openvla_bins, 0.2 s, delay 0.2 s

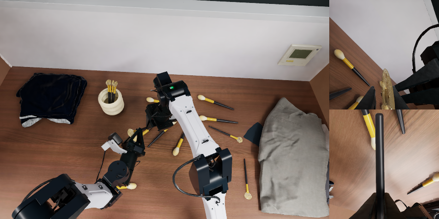R -55 64 809, -47 50 73, 45 84 -29, 6. L -99 83 787, 25 -85 47, 56 -27 -78, 15. Camera 903, 2 -47 -88

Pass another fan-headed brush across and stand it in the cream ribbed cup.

128 128 128 129 128 128 0 127 128 128 128 128 128 0
